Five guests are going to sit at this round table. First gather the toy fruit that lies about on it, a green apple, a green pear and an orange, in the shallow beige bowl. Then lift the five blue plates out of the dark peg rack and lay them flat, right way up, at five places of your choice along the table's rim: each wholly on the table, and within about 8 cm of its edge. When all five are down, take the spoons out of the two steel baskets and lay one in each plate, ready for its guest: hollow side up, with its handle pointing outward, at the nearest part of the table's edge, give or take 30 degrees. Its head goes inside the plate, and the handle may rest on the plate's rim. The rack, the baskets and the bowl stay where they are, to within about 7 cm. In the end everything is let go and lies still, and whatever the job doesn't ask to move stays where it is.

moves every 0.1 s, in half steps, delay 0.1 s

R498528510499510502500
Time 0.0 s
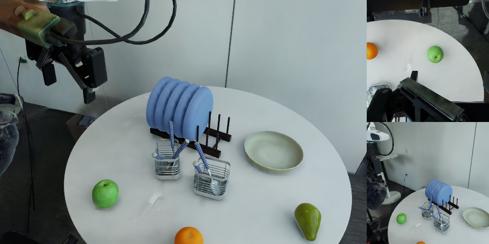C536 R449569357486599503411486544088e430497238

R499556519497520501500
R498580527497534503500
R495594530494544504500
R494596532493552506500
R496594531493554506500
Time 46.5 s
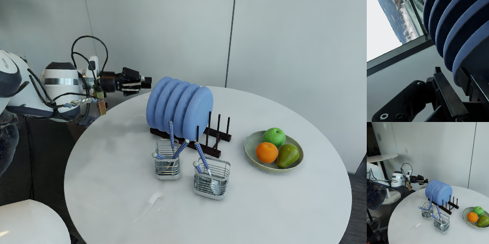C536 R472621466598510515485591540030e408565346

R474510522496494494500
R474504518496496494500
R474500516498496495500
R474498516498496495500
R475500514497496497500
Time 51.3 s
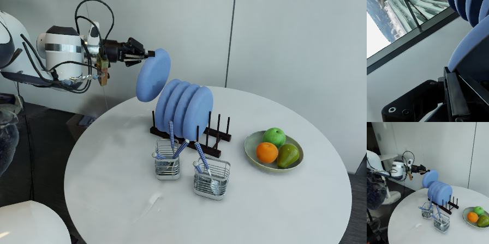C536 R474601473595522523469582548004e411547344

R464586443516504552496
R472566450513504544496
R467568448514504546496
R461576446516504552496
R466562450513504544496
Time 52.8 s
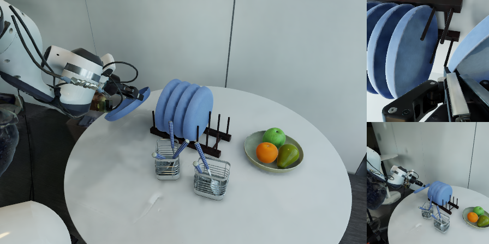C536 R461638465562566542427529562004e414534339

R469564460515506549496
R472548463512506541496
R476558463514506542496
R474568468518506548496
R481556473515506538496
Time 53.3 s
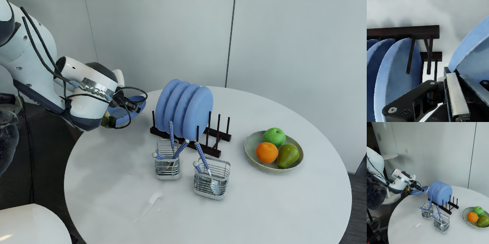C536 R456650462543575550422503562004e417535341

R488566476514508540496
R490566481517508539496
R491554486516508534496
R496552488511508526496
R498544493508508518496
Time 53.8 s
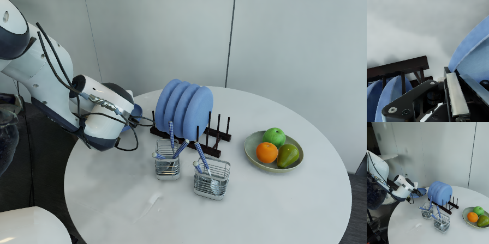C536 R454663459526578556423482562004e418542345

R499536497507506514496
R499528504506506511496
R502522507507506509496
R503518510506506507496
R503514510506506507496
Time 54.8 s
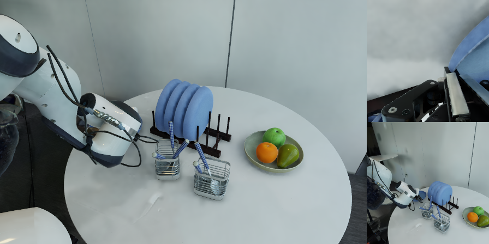C536 R453674457521579558425475561004e418551348

R506498507505506504496
R504496506503506503496
R505496504503506503496
R505496504503506503496
R505496504503506503496
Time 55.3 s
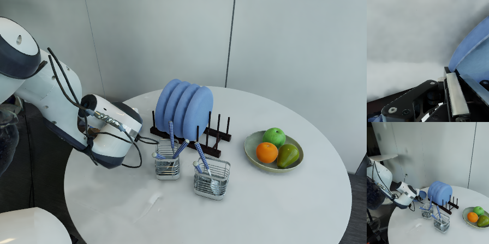C536 R453674458521578558426474562004e418552348

R503496503
hold
hold
hold
hold
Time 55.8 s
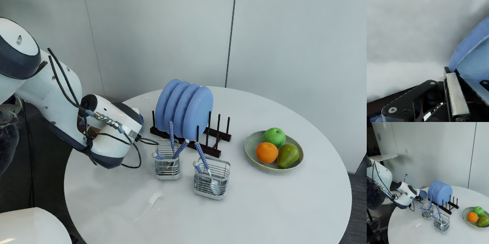C536 R454673458521578559427473563004e418553348

hold
R498500499500500500518
R498502499500500500518
R495484485500500500517
R490468470498500499507
R492444460495510496508
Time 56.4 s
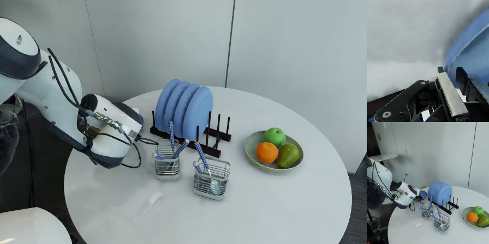C536 R453673459521578560427472562022e418551348

R491424451489522496508
R498416461481536493505
R505416470478544491500
R510422480475548492500
R513430488474548494500
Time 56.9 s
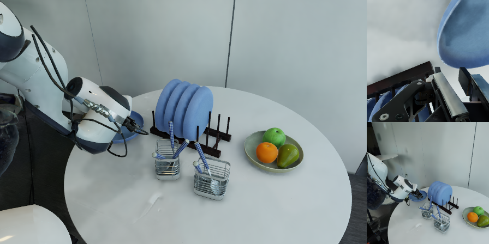C536 R454660458535579550440479577030e417540344

R519436501474548496500
R523442511474546494500
R528444515474544494500
R528446517474544494500
R527446513474544494500
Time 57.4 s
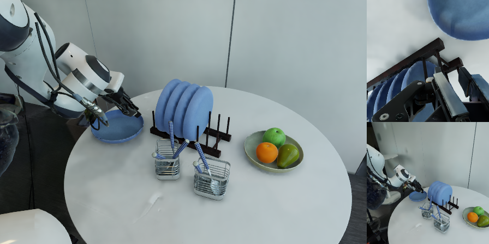C536 R458647461550583525467491594030e421534342

R527448513474544494500
R528452505475542492500
R529456497475542492500
R528468483475542492500
R527480476477538493500
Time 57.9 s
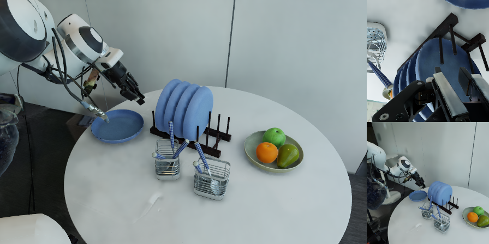C536 R464634460557582498497505600030e424541346

R522492477483532495500
R519506479487526495500
R516516481489520496500
R514518482491516496500
R511518483493514497500
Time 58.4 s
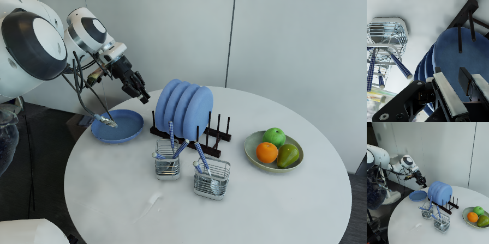C536 R469634456557580483512513598030e428550350

R508514484493514497500
R508512484493514497500
R508512484493514497500
R506510485494512498500
R503508488496508499500
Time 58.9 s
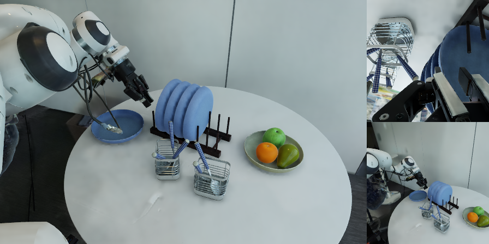C536 R471636454557579477518515597030e430556352

R499504491496506499500
R496500490496506499500
R496500490
R496500490
R498502493
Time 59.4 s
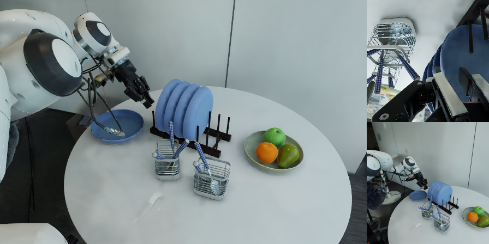C536 R471636453557578475521516597030e431559352

R500502496
hold
hold
hold
hold
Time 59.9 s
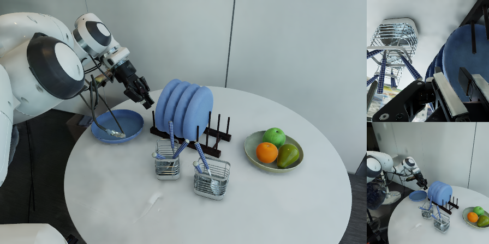C536 R471637453557578474522517596030e432560353

hold
R512518492500498500500
R524536484500496500500
R533548481
R537548476
R533532476
R527518481
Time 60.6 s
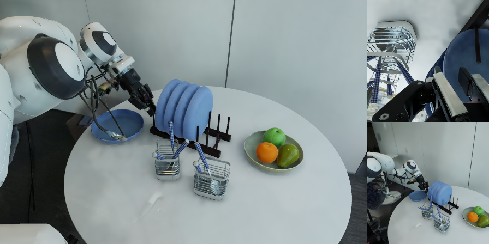C536 R475645451557578474521517596030e432560353

R517502485
R511492489
R508488490
R507486492
R506488491
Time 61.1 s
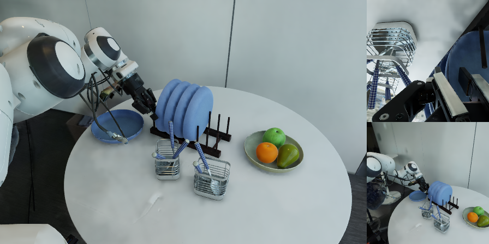C536 R477647450556578474521517596030e432559352

R506490491
R506494485
R509502478
R513512473494500498470
R517520474494502498470
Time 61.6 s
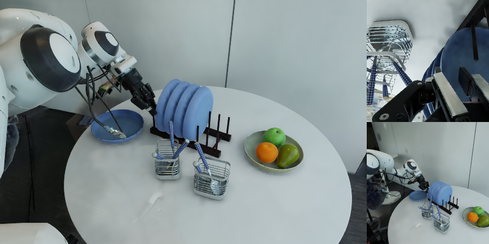C536 R476644451557579477519515597026e431556352

R516520481494502498474
R510512491497502497484
R504478500501500498494
R502448507503500499495
R502410507
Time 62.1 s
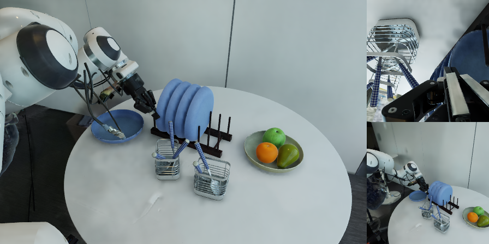C536 R478645448557578475520517597005e430553351

R499384504
R496362499
R494352493
R473370470500498515496
R456394448507496526496
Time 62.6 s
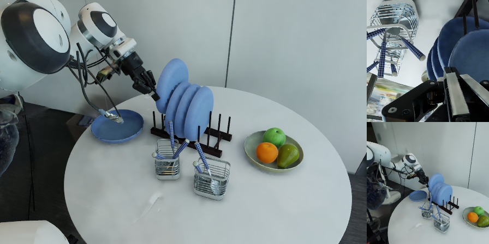C536 R478625450558578477521513597005e430543348

R440440424509496536496
R428480411513496544496
R432504417512496541496
R430522416513498544496
R430528421517498545496
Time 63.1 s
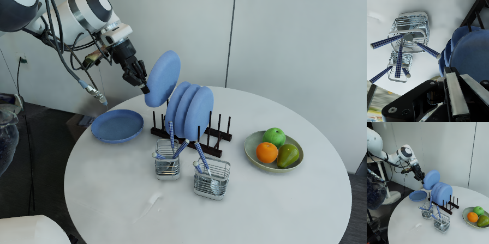C536 R470616440544588484517509598005e429522336

R440522435516500541496
R439520437518498542496
R438518439519498544496
R446512451517498539496
R448512452519498540496
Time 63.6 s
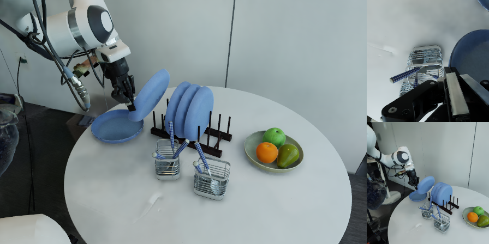C536 R458626426522597493514504599005e433508324

R447514453522498543496
R456510463519500538496
R460512460521500539496
R459514462522500541496
R465508473520500536496
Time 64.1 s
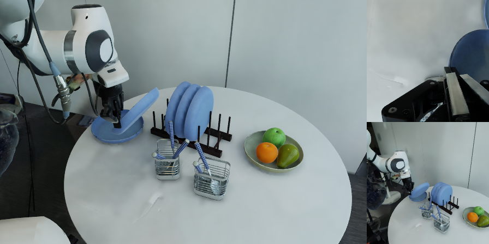C536 R448633414500600503513498599005e437501316

R468510472522500537496
R465512473524500537496
R472508483521500534496
R472512483523502535496
R470516484524502537496
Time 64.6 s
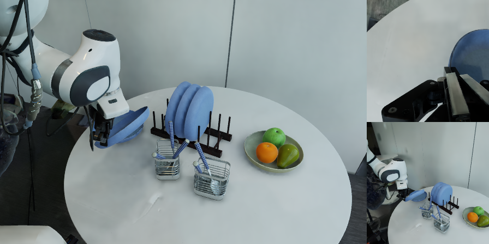C536 R439641403479597511514492599005e440498312

R474512494524502533496
R474518494524500533496
R469522496527502536496
R474518507524502533496
R471530508525502536496
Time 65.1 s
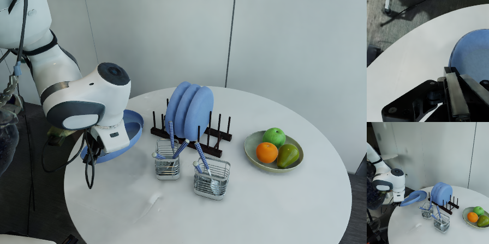C536 R432649392460589520516485598005e443499313

R466538510525500540496
R469534520524502537496e544534552
R473544526526502538496e553546566
R473548535528504539496
R478546541528504539496
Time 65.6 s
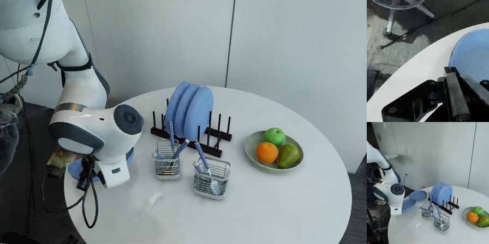C536 R425658382443578526518481597005e447503319

R488548551525506529496
R497544561520508521496
R501536574518508516496
R502528582518508514496
R503522585517508511496
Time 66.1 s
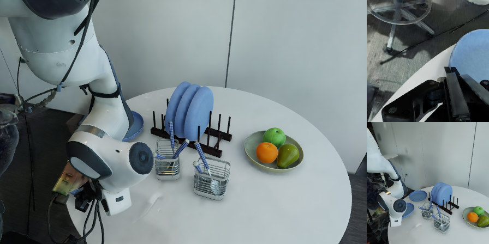C536 R423667378435571528519480596005e452509327

R508518583518510509496
R509516581518510509496
R511514580518510509496
R511514580518510509496
R511512580516510508496
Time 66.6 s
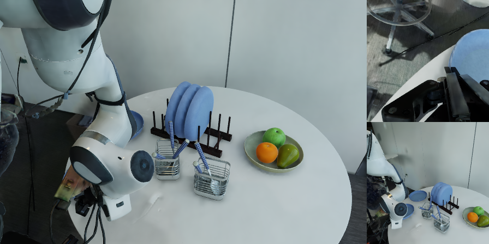C536 R421672378434569528519479596005e453513331

R513508581516510508496
R514504579514510508496
R515502577514510508496
R516500575514510508496
R516500575514510508496
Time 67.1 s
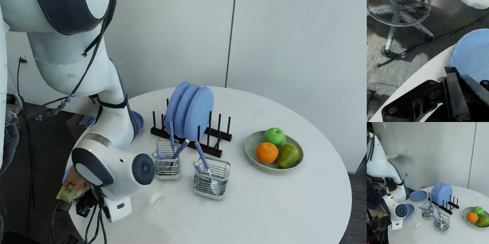C536 R421673379433568529519478596005e454515332

R516500575514510508496
R513500570513510505496
R510498556512506503496
R504496538508504501496
R498494521
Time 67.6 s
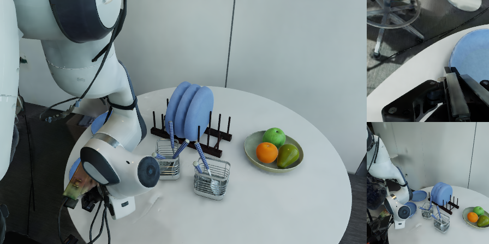C536 R424673387433565536524473593004e456518334

R497494507
R496494499
R500496496
R500496496
R500496494
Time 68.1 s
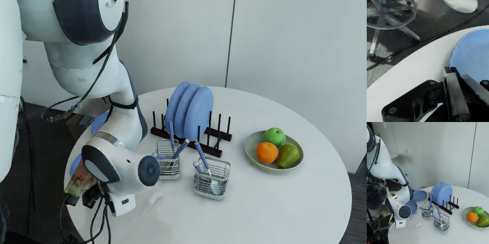C536 R423673389432564537524472593004e457518334

R500496494
R500496494
R500496494
R500496494
R501496496
R501496496
R503494499
R503496499
hold
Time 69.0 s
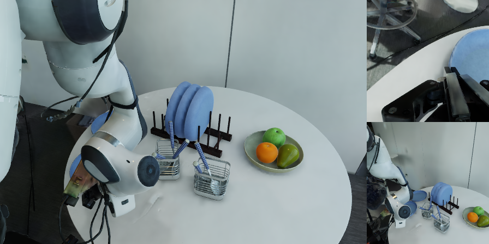C536 R423673388432564536524472593004e456518334

hold
hold
hold
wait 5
R497504501493498502496
R498504499488498504496
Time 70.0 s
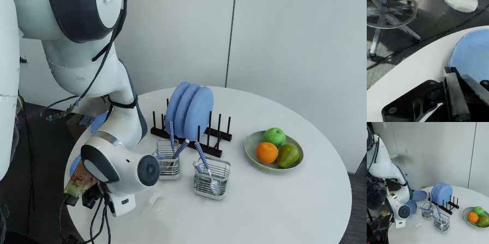C536 R423673388433565536524473593004e456518334

R497504501488498504496
R499504504490498503496
R500504504495498502518
R500504504496498500518
R519488497496498500517
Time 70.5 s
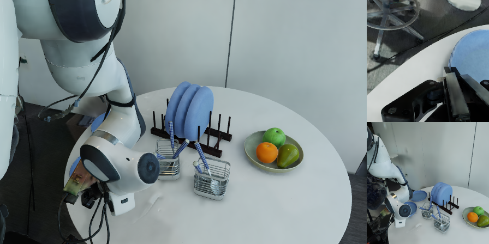C536 R423673387432565534525476594015e456517333

R535472488496498500506
R559448487493500491507
R573426484490500481507
R572418498484500470507
R564414512481500462500
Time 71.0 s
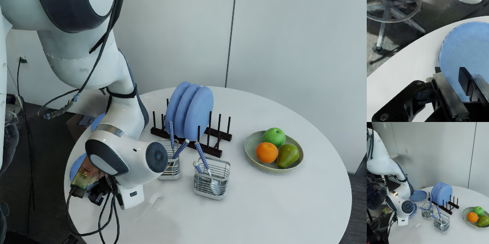C536 R432668387437571532523478595030e455513329

R551422529481500456500
R540432540480500453500
R535444546478500453500
R537454553478502453500
R540460563478504453500
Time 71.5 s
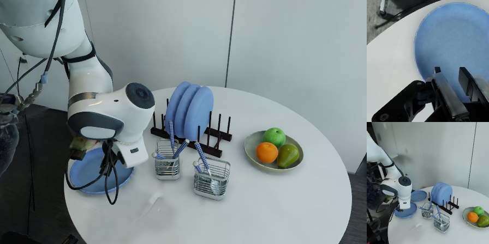C536 R443653396463591520516485598030e446502318

R541466570480504453500
R542472573480504453500
R543474575478504453500
R543480575476504452500
R546486579474502451500
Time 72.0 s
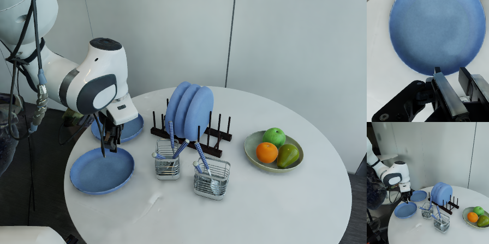C536 R448644408490599512513490599030e438501316

R551492583473502448500
R556496587472502446500
R559498590473502444500
R563498591472502441500
R565498592472502441500
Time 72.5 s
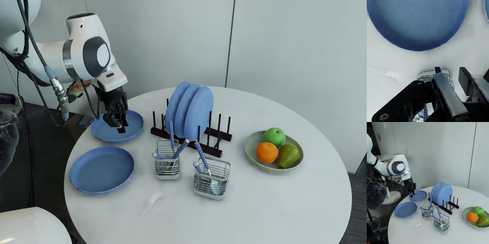C536 R455636423521598498513499599030e427510324

R566498595472502440500
R568500594472500440500
R570502594472500440500e468658602
R573510587472500440500
R572518578475500445500
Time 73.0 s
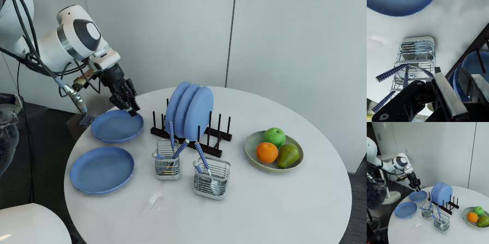C536 R463631438551585485515508598030e419527337

R567526563479502455500
R566536545482502465500
R562538529483500472500
R555538518485500479500
R548536508488500482500
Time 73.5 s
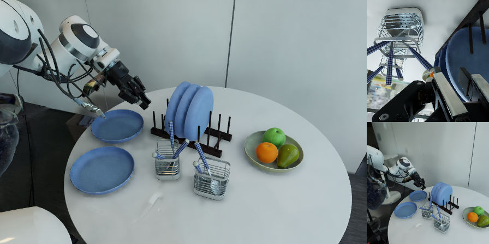C536 R471632446566573480518511598030e418544345

R542532504486500486500
R537530499488500487500
R535530499487500489500
R536532497487500489500
R535532494487502489500
